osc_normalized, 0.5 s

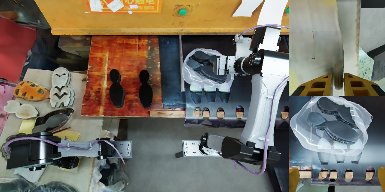R 276 -277 446, 47 -1 -88, -1 -100 1, 93. L -55 418 62, -9 -39 -91, -19 -89 40, 8. Camera -71 46 1064, 35 1 -94, -1 -100 -2

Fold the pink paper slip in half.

[0.000, 0.000, 0.000, 0.000, 0.000, 0.000, -1.00, 0.021, 0.122, 0.145, -0.522, 0.108, 0.001, 0.89]
